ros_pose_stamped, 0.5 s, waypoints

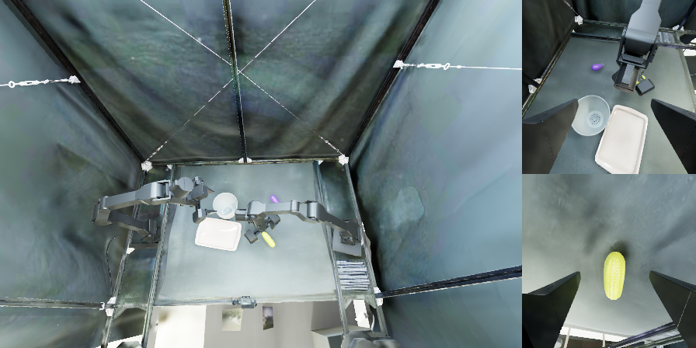R 14 -78 39, -21 -20 -96, 64 -77 2, 85. L 76 147 304, 17 -73 -67, -97 -23 0, 86. Camera -328 -66 1266, 49 1 -87, 2 -100 0
right_pose: {position: {x: 0.0142, y: -0.0784, z: 0.0392}, orientation: {x: 0.931, y: 0.333, z: -0.136, w: 0.061}}
right_gripper: {position: 0.0850}
left_pose: {position: {x: 0.0755, y: 0.1472, z: 0.3042}, orientation: {x: 0.714, y: -0.569, z: 0.320, w: 0.253}}
left_gripper: {position: 0.0860}

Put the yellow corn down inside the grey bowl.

right_pose: {position: {x: 0.0111, y: -0.0827, z: 0.0197}, orientation: {x: 0.934, y: 0.328, z: -0.131, w: 0.059}}
right_gripper: {position: 0.0860}
left_pose: {position: {x: 0.0756, y: 0.1474, z: 0.3041}, orientation: {x: 0.715, y: -0.568, z: 0.320, w: 0.253}}
